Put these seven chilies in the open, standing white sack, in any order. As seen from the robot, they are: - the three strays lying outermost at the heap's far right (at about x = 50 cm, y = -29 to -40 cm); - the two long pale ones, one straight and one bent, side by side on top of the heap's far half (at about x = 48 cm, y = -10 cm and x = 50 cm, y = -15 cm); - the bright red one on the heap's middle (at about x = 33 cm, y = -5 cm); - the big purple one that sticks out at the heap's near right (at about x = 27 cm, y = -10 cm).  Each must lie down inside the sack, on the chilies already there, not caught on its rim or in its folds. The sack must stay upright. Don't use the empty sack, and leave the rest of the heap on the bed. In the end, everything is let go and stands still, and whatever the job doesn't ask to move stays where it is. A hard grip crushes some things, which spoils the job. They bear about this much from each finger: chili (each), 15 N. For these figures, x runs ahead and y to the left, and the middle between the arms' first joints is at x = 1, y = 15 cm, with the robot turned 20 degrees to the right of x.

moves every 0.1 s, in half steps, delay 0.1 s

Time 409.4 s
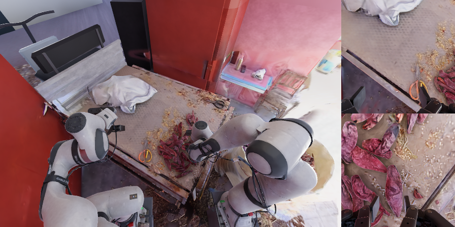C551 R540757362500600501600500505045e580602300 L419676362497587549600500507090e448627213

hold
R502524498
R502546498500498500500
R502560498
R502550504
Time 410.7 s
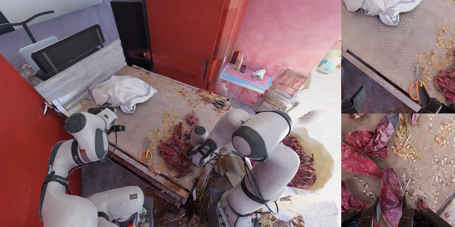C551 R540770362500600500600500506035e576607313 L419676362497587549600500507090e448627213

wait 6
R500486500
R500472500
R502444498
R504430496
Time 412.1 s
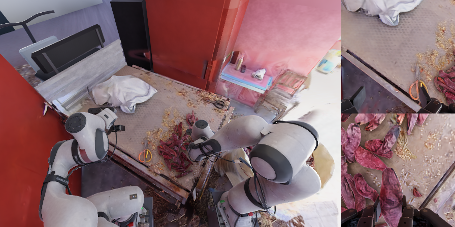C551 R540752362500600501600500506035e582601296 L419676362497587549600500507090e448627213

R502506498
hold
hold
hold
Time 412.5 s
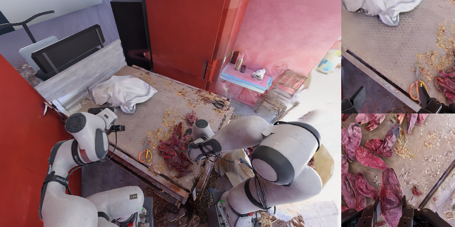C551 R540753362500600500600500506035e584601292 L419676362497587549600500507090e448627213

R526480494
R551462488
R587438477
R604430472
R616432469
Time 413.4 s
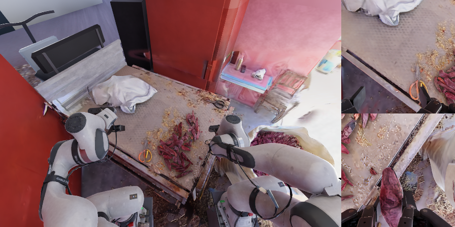C551 R580730353500600501600500507035e596607249 L419676362497587549600500507090e448627213

R626464468500496500500
R628474470
R630482468500496500500
R630490468
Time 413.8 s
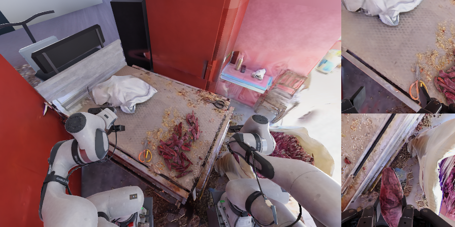C551 R607724346500600501600500509035e593615236 L419676362497587549600500507090e448627213

R632494470498496500500
R630506470
R630516470498496500500
R626536474
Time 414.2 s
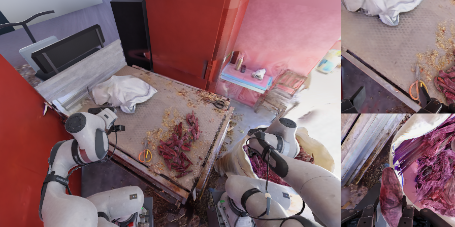C551 R634724340500600500599500512035e589612240 L419676362497587549600500507090e448627213

R622548475
R607576478500498500500e557456594
R593592481e573460613
R563606489
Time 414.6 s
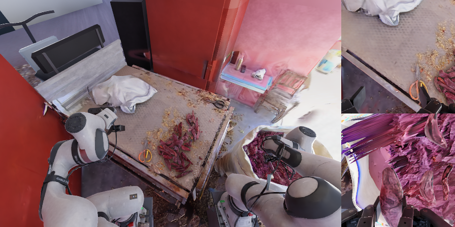C551 R656739334499600501599501513035e597605259 L419676362497587549600500507090e448627213

R546608496
R524598502
R516586501
R506566504
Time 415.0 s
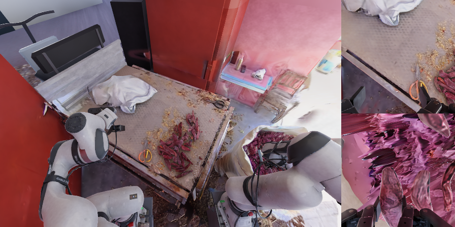C551 R662759333499600500599501513035e607602287 L419676362497587549600500507090e448627213

R504558504
R502540504e492522599
R502532502e501520566
R502518500500498498509
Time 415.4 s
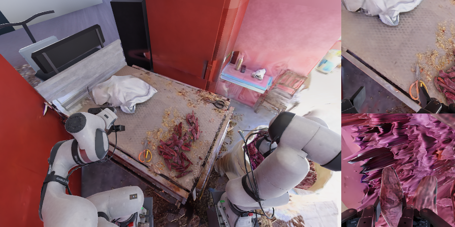C551 R663768333500600500599500513036e608605307 L419676362497587549600500507090e448627213

R502504502502498500509
R500498500502500500508
hold
hold
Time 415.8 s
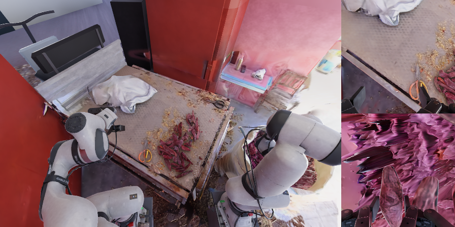C551 R663768333500600501599500514045e608606309 L419676362497587549600500507090e448627213

hold
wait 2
R500478500
R500456500
R488412503
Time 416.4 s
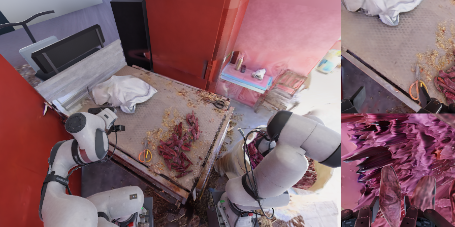C551 R663764334501600501599499514045e608604300 L419676362497587549600500507090e448627213

R486382499
R474352502498498498500e457508225
R464326501498494494500e425532225
R440338503497488490485e416552270
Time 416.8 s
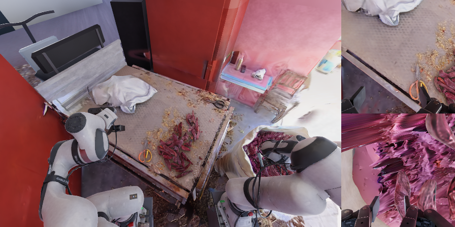C551 R655740337498600503598501518044e603606262 L419676362497587549600500507090e448627213

R409376513496482494485e436558342
R382432531496478498486
R381462539496474500500
R377474540498472500500
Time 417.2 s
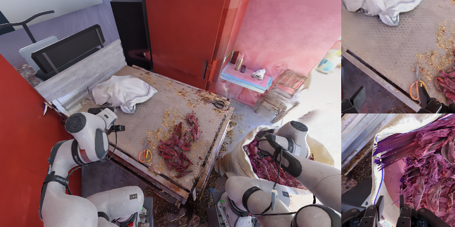C551 R635726343500600501594500534030e597613238 L419676362497587549600500507090e448627213

R374478536500472500500
R374494536500470500500
R373502538498468500500
R373510540498468500500
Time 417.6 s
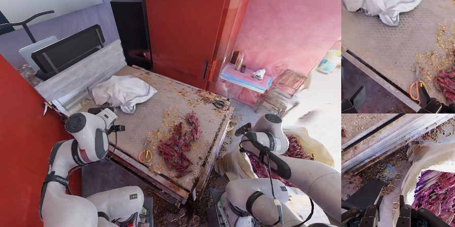C551 R604724351500600501582499558029e604613241 L419676362497587549600500507090e448627213

R375516542498470500500
R377524544500470500500
R377530544500472500500
R381538541498474500500
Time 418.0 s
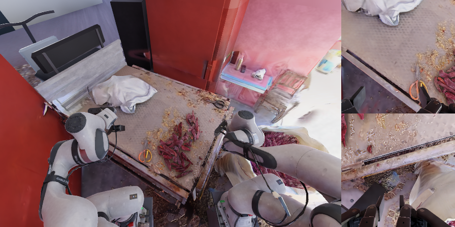C551 R582728359500600502568499573029e607607256 L419676362497587549600500507090e448627213

R381544539498476500500
R383550541500478500500
R385556539500482500500
R394560536498490500500
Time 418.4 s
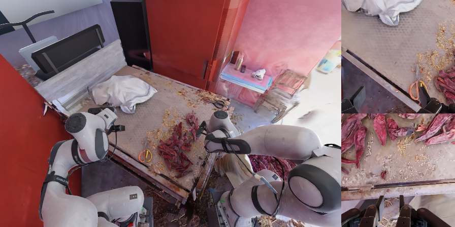C551 R557739366500600501555499584029e598601281 L419676362497587549600500507090e448627213

R402560536
R420552530
R430546525
R447538518
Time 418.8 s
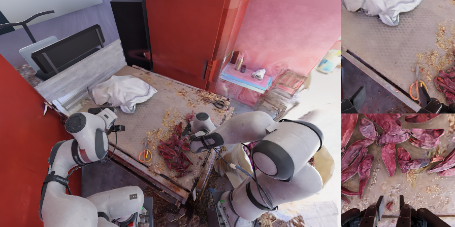C551 R539750372500600501553499585029e582602299 L419676362497587549600500507090e448627213

R455534516
R471524510
R481514508
R492506505
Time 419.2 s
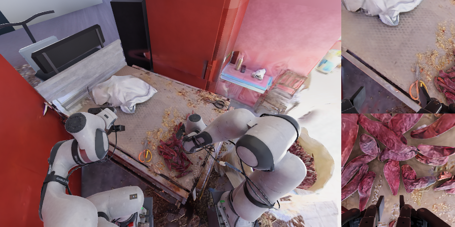C551 R533755374500600501553499585029e576605306 L419676362497587549600500507090e448627213

R494502502
R496502500
hold
hold
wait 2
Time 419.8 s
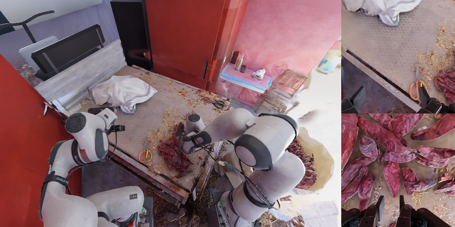C551 R532756374500600500554500584029e575605306 L419676362497587549600500507090e448627213

hold
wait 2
R502526500
R504550500
R504560502
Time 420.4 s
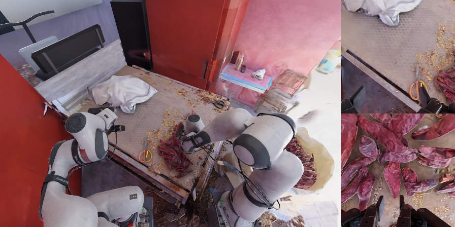C551 R533762374500600500554500584029e572607310 L419676362497587549600500507090e448627213

R500550502
R498528502
R498522500
R500516502
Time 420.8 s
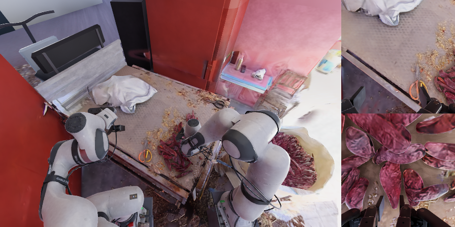C551 R533768374500600500554500584029e568610315 L419676362497587549600500507090e448627213

R500510502
R500504502500500500494
R498500502500500500494
R500500502500500500495
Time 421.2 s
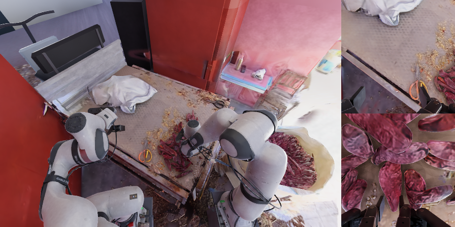C551 R533770374500600500554500584023e567611316 L419676362497587549600500507090e448627213

hold
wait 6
R500486500
R500472500
R500444500
